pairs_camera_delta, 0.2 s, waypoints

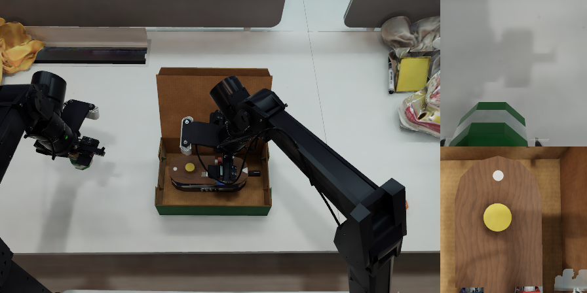R -26 23 804, -42 39 82, 2 -90 44, 80. L -315 24 797, 2 38 92, 96 24 -12, 40. Camera 848, 1 -46 -89

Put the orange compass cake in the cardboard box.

R: position x=+29 y=+10 z=+0 rotation rx=-1.5 ry=+3.9 rz=+2.8 grip=-14 | L: position x=+24 y=+12 z=-6 rotation rx=+0.5 ry=-2.9 rz=-5.2 grip=-14
